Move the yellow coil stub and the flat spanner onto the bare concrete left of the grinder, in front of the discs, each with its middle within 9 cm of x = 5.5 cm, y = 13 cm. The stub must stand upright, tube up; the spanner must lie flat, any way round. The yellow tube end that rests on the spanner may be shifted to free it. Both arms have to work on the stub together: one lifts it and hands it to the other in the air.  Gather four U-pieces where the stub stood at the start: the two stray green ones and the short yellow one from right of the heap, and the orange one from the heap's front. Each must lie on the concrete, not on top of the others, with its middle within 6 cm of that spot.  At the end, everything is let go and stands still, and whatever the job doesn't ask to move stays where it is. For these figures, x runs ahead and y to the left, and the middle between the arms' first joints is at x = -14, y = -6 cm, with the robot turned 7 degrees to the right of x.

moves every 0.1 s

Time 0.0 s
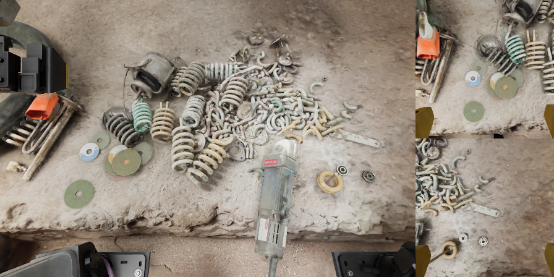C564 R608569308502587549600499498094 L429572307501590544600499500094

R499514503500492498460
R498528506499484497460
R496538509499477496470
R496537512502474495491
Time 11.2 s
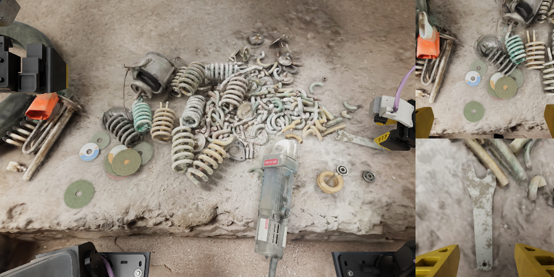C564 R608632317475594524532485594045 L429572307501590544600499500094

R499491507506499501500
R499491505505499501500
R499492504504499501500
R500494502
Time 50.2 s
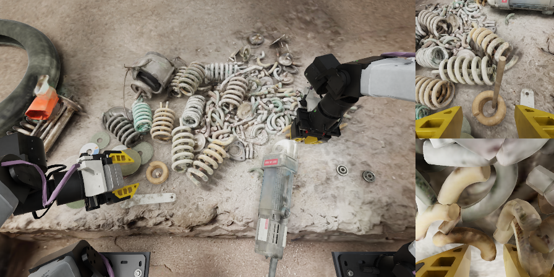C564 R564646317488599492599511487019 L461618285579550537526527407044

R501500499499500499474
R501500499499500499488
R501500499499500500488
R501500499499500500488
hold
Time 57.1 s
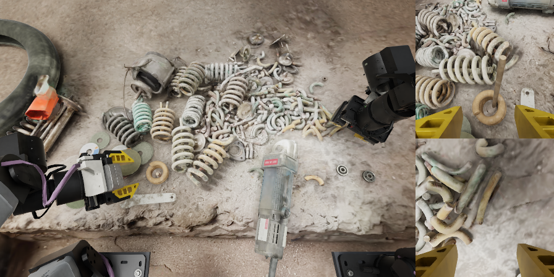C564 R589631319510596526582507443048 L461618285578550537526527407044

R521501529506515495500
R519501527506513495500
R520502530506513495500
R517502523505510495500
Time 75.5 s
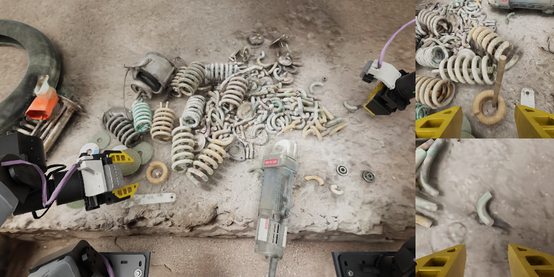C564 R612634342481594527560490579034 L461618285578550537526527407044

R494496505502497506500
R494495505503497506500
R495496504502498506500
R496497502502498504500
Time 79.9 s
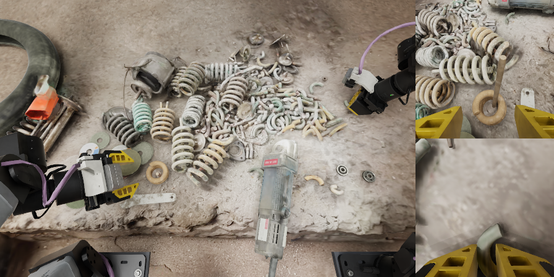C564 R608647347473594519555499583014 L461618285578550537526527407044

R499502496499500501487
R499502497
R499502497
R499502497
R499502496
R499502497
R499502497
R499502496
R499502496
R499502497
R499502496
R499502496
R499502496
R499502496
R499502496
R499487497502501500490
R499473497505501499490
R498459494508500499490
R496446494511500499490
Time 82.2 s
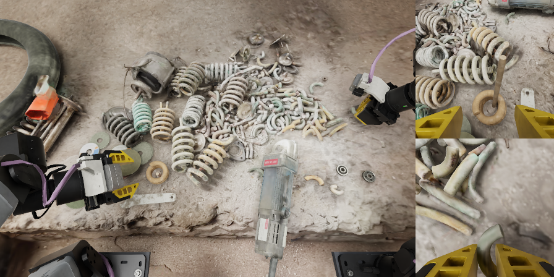C564 R603638332474593524554493584013 L461618285578550537526527407044

R476477481515497504490
R476476482516497504490
R476474484517498505490
R475474484518498505490
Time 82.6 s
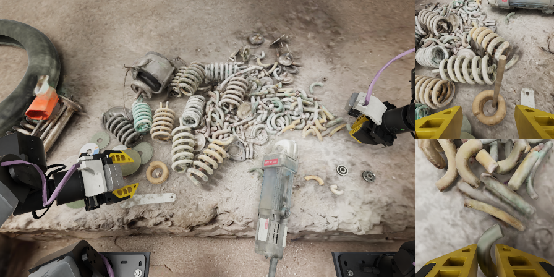C564 R596638319472592528551490585013 L461618285578550537526527407044

R475475483517498506490
R474476483517498506490
R475477483516498506490
R474478482516498507490
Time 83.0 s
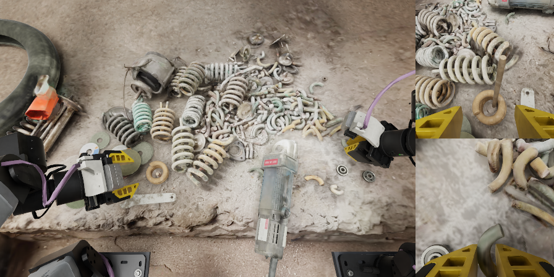C564 R589637307469589534549485586013 L461618285578550537526527407044

R474478481515499507490
R474479480515499507490
R474480479514499507490
R474481479513499507490
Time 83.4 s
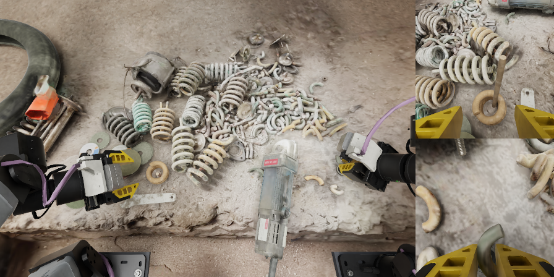C564 R582636296465585540547479586013 L461618285578550537526527407044

R475483479512499507490
R476485477511499507490
R479488477509501506490
R481490478507502505490
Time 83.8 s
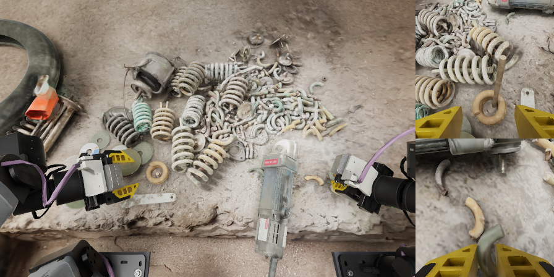C564 R574635286460580545543473586013 L461618285578550537526527407044

R484494480503503504490
R486498482499504502490
R492507488491505499490
R496510495487506497490
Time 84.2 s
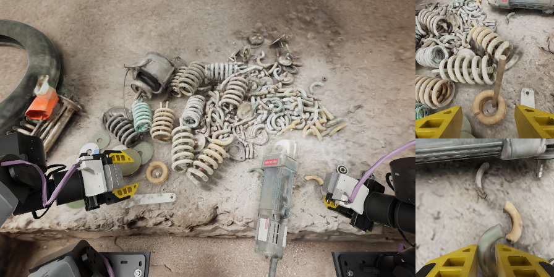C564 R569639277460583538540479589013 L461618285578550537526527407044

R499505503490507498490
R498499510493506499490
R494491517498504501490
R492489521499503501490
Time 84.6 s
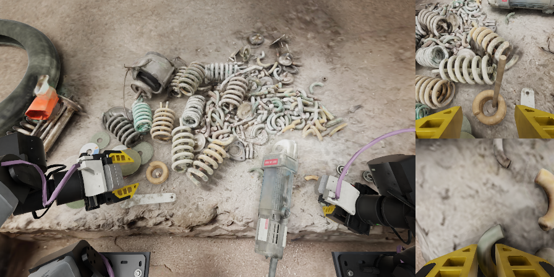C564 R572646273468592522543494590013 L461618285578550537526527407044

R492488521501502502490
R491488522502502502490
R492490520502502502490
R492493519501502501490
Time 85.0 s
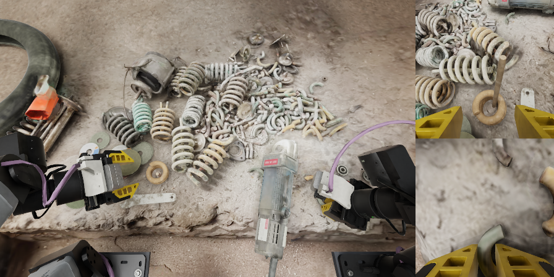C564 R571647274471595515543499590013 L461618285578550537526527407044

R493495518500502501490
R494495516
R495495515503502502490
R495495513505502502490
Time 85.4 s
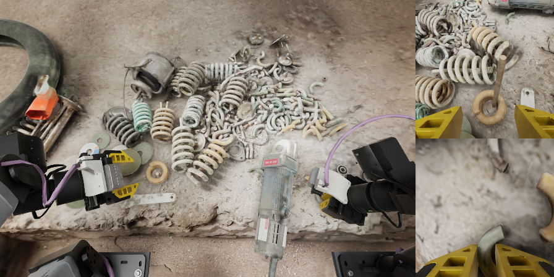C564 R571647275472595510543503590013 L461618285578550537526527407044

R495495513505502503490
R496495513506502503490
R496495513506502503490
R496495513506502503490
R495495513506502503490
R495495513506502503490
R495495513506502503490
R496495513506502503490
R496495513506502503490
R496495513506502503490
R495490513506502503490
R495486513506502503490
R495489513505502503490
R496493512505502502490
R496494512505502502490
R496494512505502502490
R496493513505502502490
R496493513505502503490
R496493513506502503490
R495493513506502503490
R495493513506501503490
R496493513505502503490
R496493513506502503490
R495493513506501503490
R495493513506501503490
R495493513505501503490
R495493513506502503490
R495493513506502503490
R495493513506502503515
R496493513506502503515
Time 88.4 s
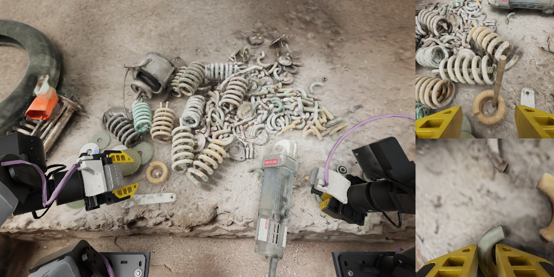C564 R570647275471595510543503590020 L461618285578550537526527407044

R496493513506502503513
R496493513506502502500
R497494512505501502500
R497494511505501501500
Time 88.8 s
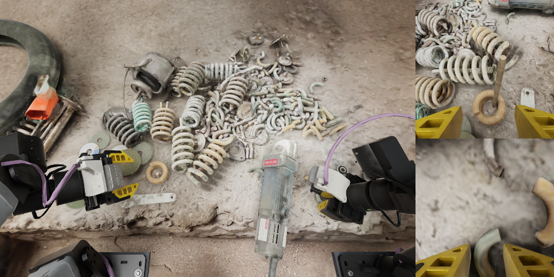C564 R570647276471595512544502590026 L461618285578550537526527407044

R497486510511501504500
R497478508518501507500
R498472507523501509500
R498472504523501509500
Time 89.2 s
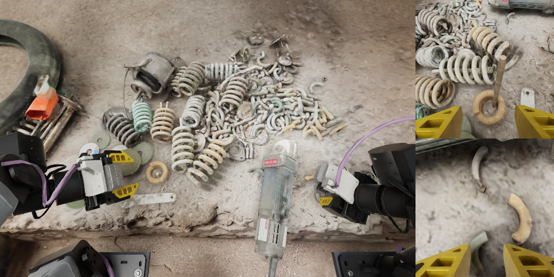C564 R569640280465588532545486588026 L461618285578550537526527407044

R499475502521500508500
R500476500520500508500
R501477501520502508500
R501476504520503508500
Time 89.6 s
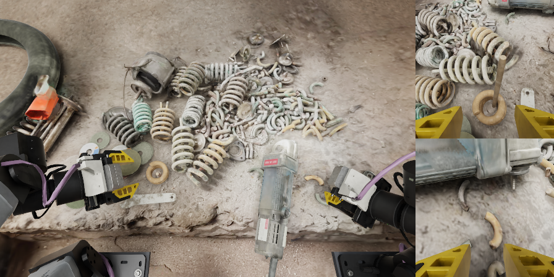C564 R569631281457572554548467581026 L461618285578550537526527407044

R503478514515509508500
R504479523511515509500
R505485532503520508507
R505487539498523508507
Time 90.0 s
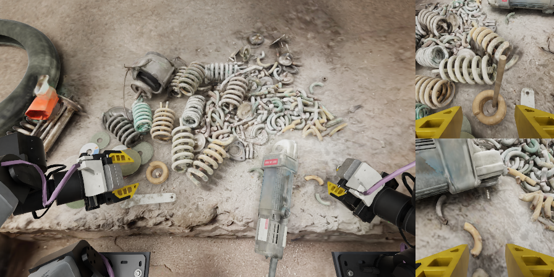C564 R570629286461567564560466572031 L461618285578550537526527407044

R505489543495525508500
R503480548497525508500
R502471554500526510500
R501470555501526510500
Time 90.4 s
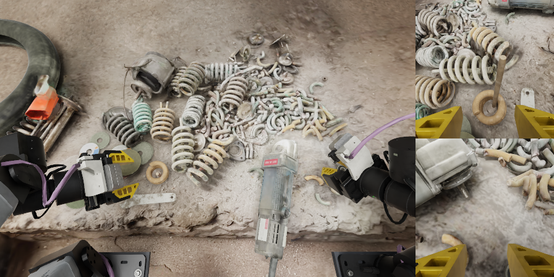C564 R572631296474575560577478560033 L461618285578550537526527407044

R502474553499527509500
R504478549498527508500
R505479548497527508500
R506481547496527508500
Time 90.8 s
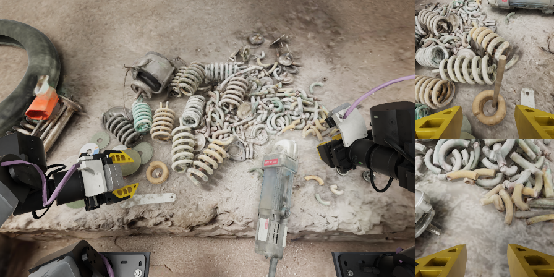C564 R573629310486580558590486541033 L461618285578550537526527407044

R507484545494527508500
R508488541492526507500
R508491538491526506500
R508493536490526506500
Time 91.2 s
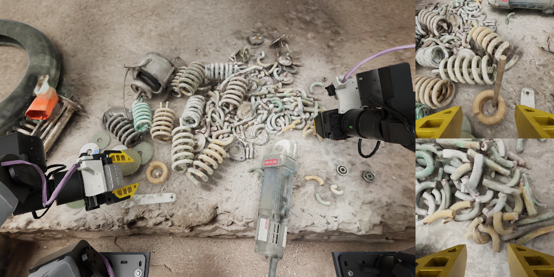C564 R574627324495585553598495518033 L461618285578550537526527407044

R509495537489527506500
R510497537489527505500
R510499538490527505500
R510502537491526504500
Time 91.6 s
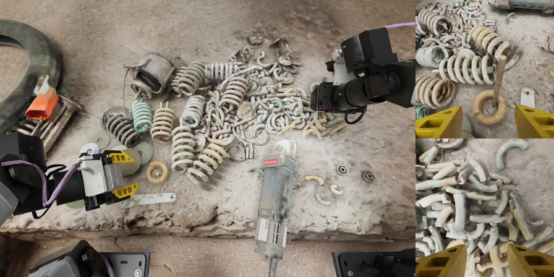C564 R575627337502590544600501493033 L461618285578550537526527407044

R511504536492525503500
R511505537494525503500
R510503523496518501500
R509503520497516500500
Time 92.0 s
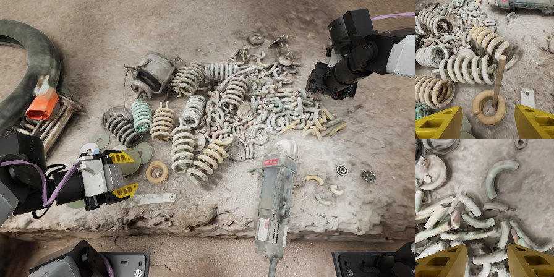C564 R576630349507592538596504473033 L461618285578550537526527407044

R509503518498514500500
R508503524499513500500
R508502517499510499500
R508502513499509499500
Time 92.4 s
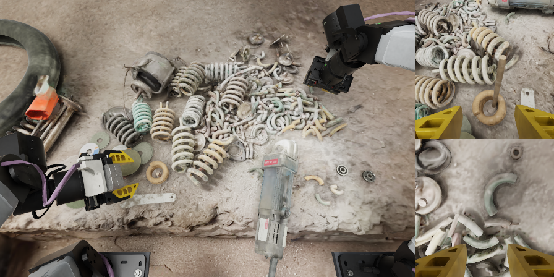C564 R577632355510593536593504462033 L461618285578550537526527407044

R507500512500508499500
R507500514500507499500
R507500513500507498500
R507500511500506498500
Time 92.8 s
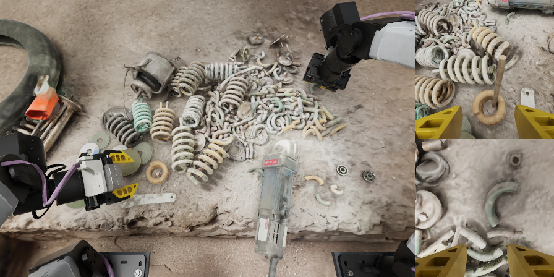C564 R578633358512593535590505457033 L461618285578550537526527407044

R507500510500506498500
R507500510500505498500
R507499511500505498500
R506499508500504498500
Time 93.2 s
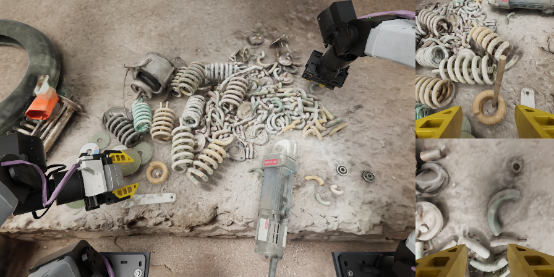C564 R578634361513593535589505454033 L461618285578550537526527407044

R506498505499503498500
R506497502499502498500
R505497502
R506497502
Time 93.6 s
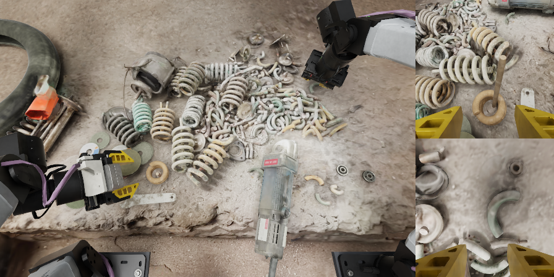C564 R578634361514593534588504453033 L461618285578550537526527407044

R505497502
R505498502
R503499501
hold
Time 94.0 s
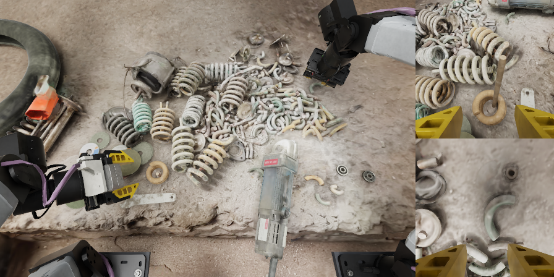C564 R580634362515593534588503452033 L461618285578550537526527407044

hold
hold
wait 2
R501511503499500500500
R503520505498499500500
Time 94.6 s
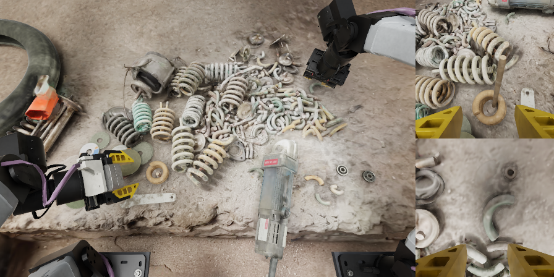C564 R580635362516593533588502452033 L461618285578550537526527407044

R503521505
R503521506498499500500
R502515507
R500513509500498500500
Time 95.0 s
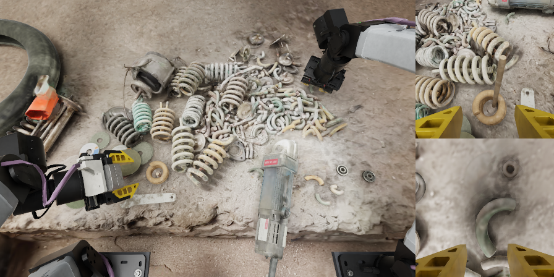C564 R581642362517594529587500451033 L461618285578550537526527407044

R500509507
R500508507
R500507506500499501500
R500507506
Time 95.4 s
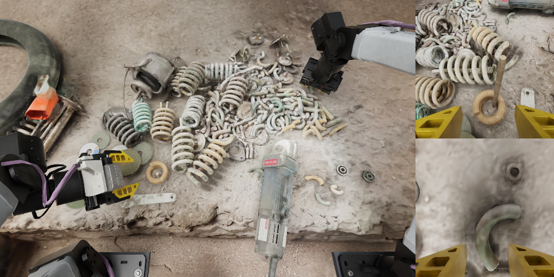C564 R582645364517594529587499450033 L461618285578550537526527407044

R500509506
R500509504
R499509504500499501500
R499505504
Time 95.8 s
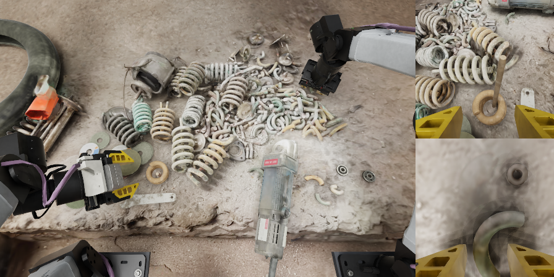C564 R582647365518594528587499450033 L461618285578550537526527407044

R499503504
R499503502
R499503502
R498503502
R498503502
R498503501
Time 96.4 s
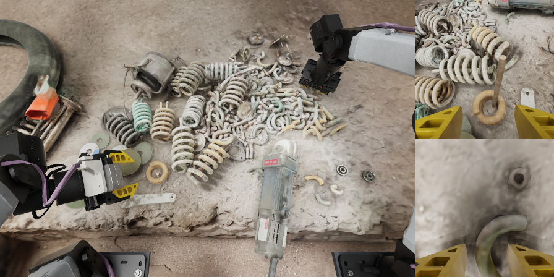C564 R582647365518594529587499450033 L461618285578550537526527407044

R499503500
R499503500
R499503499
R499503499
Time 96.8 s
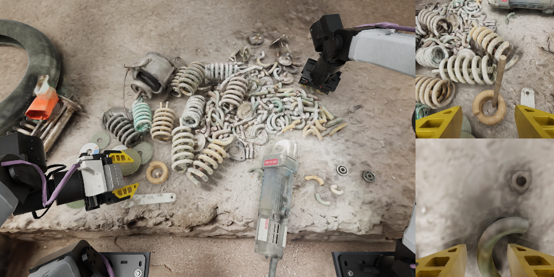C564 R582647366517594529587499451033 L461618285578550537526527407044

R499503499
R499503498
R499503499499500500467
R499502499499500500467
